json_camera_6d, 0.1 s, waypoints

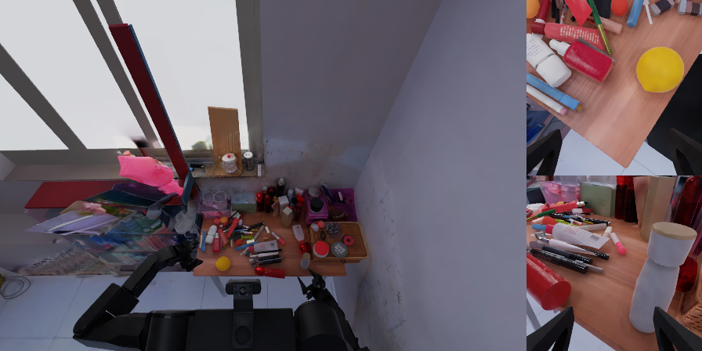R 200 480 1119, -49 -52 70, 86 -44 27, 63. L -323 388 1130, 49 27 83, 57 62 -53, 85. Camera 1241, -2 -64 -77
{"right": {"position": [0.200, 0.480, 1.119], "rotation": [-0.172, -0.729, -0.663, 0.856, -0.443, 0.266], "gripper": 0.063}, "left": {"position": [-0.323, 0.388, 1.130], "rotation": [0.660, -0.737, -0.148, 0.574, 0.621, -0.534], "gripper": 0.085}}

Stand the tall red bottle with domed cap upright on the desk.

{"right": {"position": [0.124, 0.499, 1.097], "rotation": [-0.529, -0.685, -0.500, 0.555, -0.726, 0.407], "gripper": 0.064}, "left": {"position": [-0.322, 0.388, 1.130], "rotation": [0.661, -0.735, -0.149, 0.572, 0.622, -0.534], "gripper": 0.086}}
